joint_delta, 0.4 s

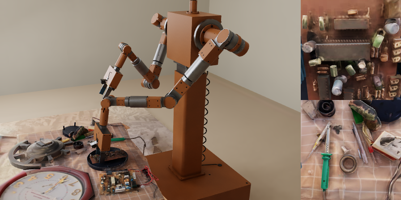R joints 120 -106 -99 -110 -20 112 6, 458 -176 264, 49 -5 -87, -9 -100 0, 88. L joints -121 -110 122 -49 4 79 -36, 571 103 33, 15 0 -99, -3 -100 0, 71. Torso joints 33. Base. Camera 965 1624 908, -38 -86 -34, -91 40 0

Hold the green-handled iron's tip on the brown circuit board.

L498500500513500488501487 B500500500
